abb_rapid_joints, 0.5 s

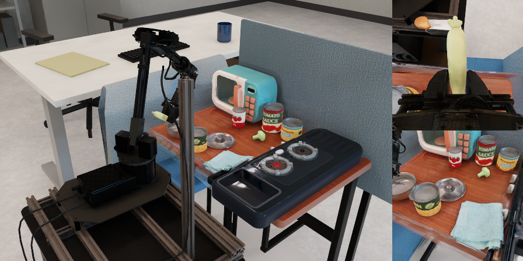R joints 28 20 16 13 89 18, 199 152 80, -62 -6 -79, -9 100 -1, 20. Camera -392 -749 635, 54 69 -49, 79 -62 0
MoveAbsJ [27.9,19.6,15.6,13.0,89.1,18.0], vmax, fine, tool0;
g_MoveTo 19.8;

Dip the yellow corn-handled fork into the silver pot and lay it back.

MoveAbsJ [28.0,22.2,16.4,13.1,86.1,16.3], vmax, fine, tool0;
g_MoveTo 0.0;
